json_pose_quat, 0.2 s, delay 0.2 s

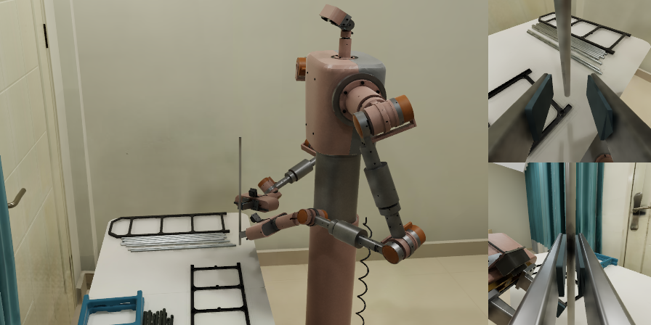R 339 -10 240, 56 79 25, 82 -58 1, 7. L 328 19 148, 58 -65 -50, -75 -67 0, 31. Camera 523 1774 1061, -10 -93 -34, -99 11 0
{"right": {"position": [0.339, -0.010, 0.240], "rotation": [0.361, -0.544, -0.283, -0.703], "gripper": 0.007}, "left": {"position": [0.328, 0.019, 0.148], "rotation": [0.206, 0.791, -0.353, 0.456], "gripper": 0.031}}

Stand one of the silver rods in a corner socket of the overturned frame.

{"right": {"gripper": 0.000}, "left": {"position": [0.344, 0.004, 0.136], "rotation": [0.207, 0.791, -0.351, 0.456], "gripper": 0.024}}
